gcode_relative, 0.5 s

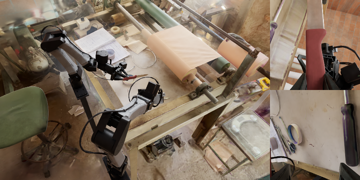R 298 -57 131, 31 67 -68, -27 -62 -74, 55. L 269 99 157, 55 -82 -16, 27 0 96, 21. Camera -39 -581 937, 30 56 -77, 88 -48 -1

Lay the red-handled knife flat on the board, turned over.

T1 G91 G1 X-16.3 Y38.8 Z-2.8 A16.4 B1.0 C-3.4 S56.2
T2 G91 G1 X0.2 Y0.0 Z1.2 A-0.2 B-0.1 C0.0 S0.0
